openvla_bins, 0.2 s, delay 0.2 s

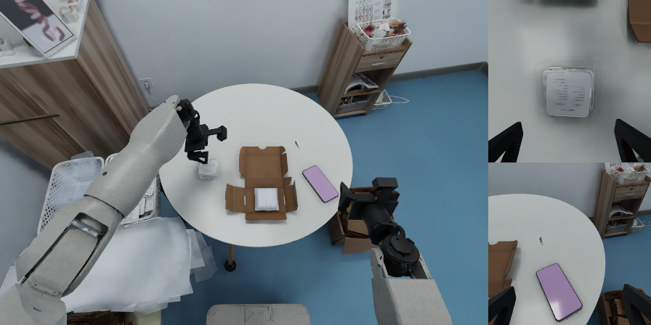R 317 65 661, 2 -61 79, 100 2 -2, 89. L -140 -34 856, 20 53 82, 4 83 -55, 77. Base. Camera 834, 0 -52 -85

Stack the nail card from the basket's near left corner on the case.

done
